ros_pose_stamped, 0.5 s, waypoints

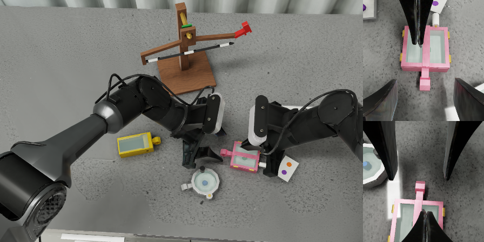R 294 -103 56, 7 60 -80, 99 -12 -1, 0. L 295 -33 46, -10 -66 -74, -99 15 0, 54. Camera -1 -5 715, 46 7 -88, 6 -100 -4
right_pose: {position: {x: 0.2941, y: -0.1031, z: 0.0562}, orientation: {x: -0.711, y: -0.628, z: -0.234, w: 0.212}}
right_gripper: {position: 0.0000}
left_pose: {position: {x: 0.2954, y: -0.0329, z: 0.0461}, orientation: {x: 0.608, y: -0.709, z: 0.232, w: 0.272}}
left_gripper: {position: 0.0540}

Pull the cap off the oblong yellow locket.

right_pose: {position: {x: 0.2934, y: -0.1026, z: 0.0617}, orientation: {x: -0.708, y: -0.631, z: -0.237, w: 0.211}}
left_pose: {position: {x: 0.2964, y: 0.1502, z: 0.0611}, orientation: {x: 0.730, y: -0.599, z: 0.252, w: 0.211}}
left_gripper: {position: 0.0559}
